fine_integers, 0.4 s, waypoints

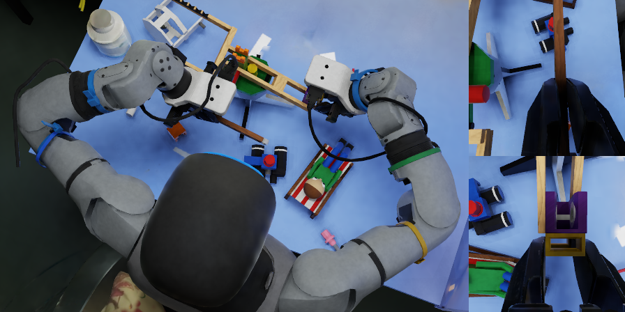R 312 -66 130, -1 49 -87, 100 -2 -2, 20. L 209 87 180, -2 -55 -83, -100 6 -1, 8. Camera -14 -32 1008, 20 8 -98, 36 -93 0
31214,-6569,13029,-19464,-19083,-4977,2006,20927,8743,18039,18280,-19402,5629,762

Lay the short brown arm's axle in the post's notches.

31183,-6587,13054,-19621,-19121,-4955,0,26366,5010,21313,19232,-19942,4366,0
